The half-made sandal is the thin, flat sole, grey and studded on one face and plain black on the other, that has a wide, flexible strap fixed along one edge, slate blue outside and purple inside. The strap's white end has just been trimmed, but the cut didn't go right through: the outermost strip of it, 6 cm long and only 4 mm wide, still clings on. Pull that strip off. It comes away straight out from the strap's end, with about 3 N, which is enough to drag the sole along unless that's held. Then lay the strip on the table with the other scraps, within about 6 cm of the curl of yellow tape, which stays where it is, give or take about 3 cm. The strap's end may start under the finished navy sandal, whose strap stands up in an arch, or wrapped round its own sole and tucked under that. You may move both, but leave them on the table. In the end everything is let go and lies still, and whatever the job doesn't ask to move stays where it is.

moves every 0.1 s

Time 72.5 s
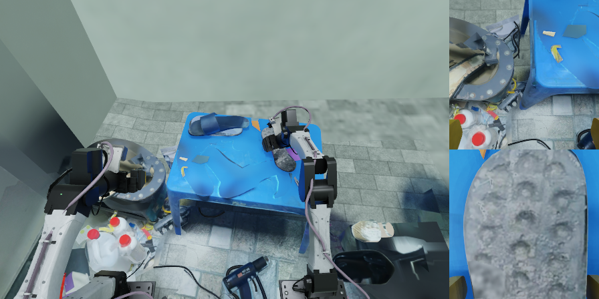C555 R554740425481587546593500537075 L426683355517572568598494481085

R497442495502501501490 L539519509513504494500
R490430495502509508490 L539519508512504494495
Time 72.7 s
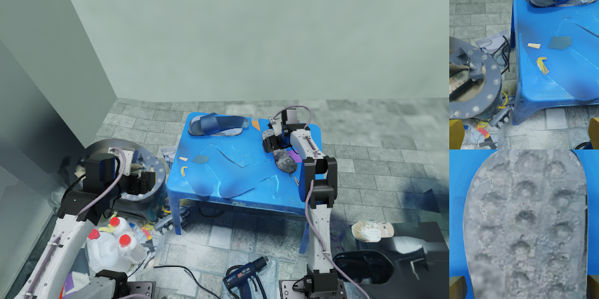C555 R554739421481590540593503536075 L433687358523565573597493476082

R483421496503517515490 L538519508512504495500
R476414499505523520490 L538519509513504495495
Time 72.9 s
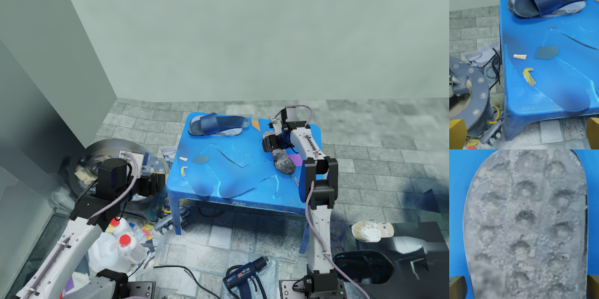C555 R553735419481591537596509527075 L441690360528558577595492471079

R471408498506526524490 L537519509513504495500
R468408496505528526490 L537521509512504495500
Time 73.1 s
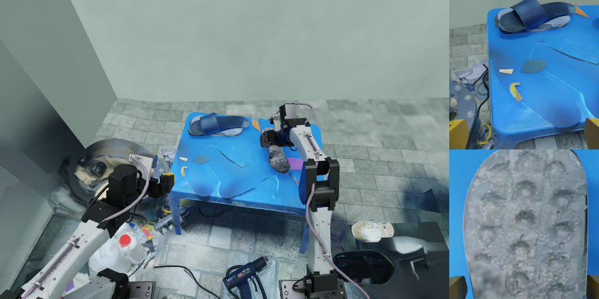C555 R550730418479590539597515518075 L446692361532551580594492467076

R467412492503528527490 L537524510511504496500
R467418488501528527490 L537528510510504496494
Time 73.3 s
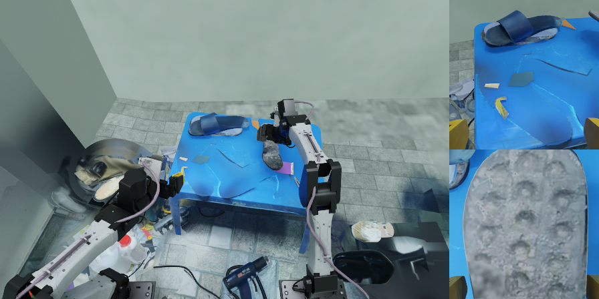C555 R545719416474587542596529500075 L455696364538540583592492462075

R468423485500528527490 L537528510510504497494
R469425483499528527490 L537528511510505497494
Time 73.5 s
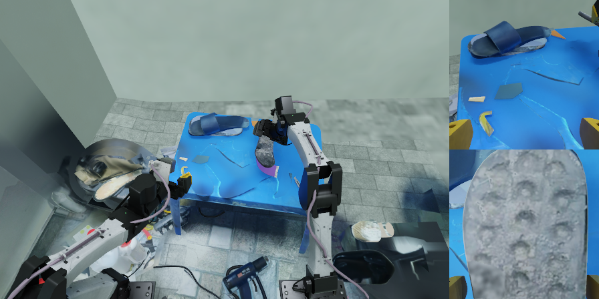C555 R540712415471584545591539486075 L462699367542532585590492458070

R470427480498529528490 L538528511511505498500
R472431480498527527490 L538529510511506498500
